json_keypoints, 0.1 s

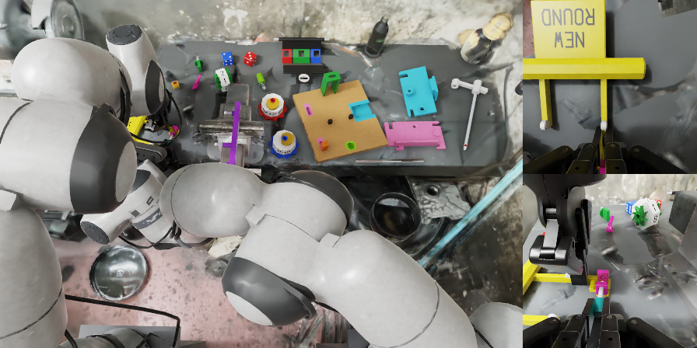R 538 258 20, 84 -21 -50, -24 -97 1, 13. L 603 274 16, 0 1 -100, 96 -26 0, 6. Camera 72 -2 922, 39 0 -92, 2 -100 1
{"right": {"points": [437.8, 283.4, 80.2, 542.3, 274.1, 19.7, 534.5, 242.2, 20.1]}, "left": {"points": [603.2, 272.9, 135.9, 616.1, 270.5, 15.9, 590.7, 277.4, 15.9]}}

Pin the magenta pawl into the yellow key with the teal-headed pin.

{"right": {"points": [430.7, 286.1, 79.5, 533.8, 268.8, 19.7, 528.8, 249.4, 20.0]}, "left": {"points": [600.6, 273.0, 132.9, 610.0, 271.4, 12.9, 590.7, 276.7, 13.0]}}
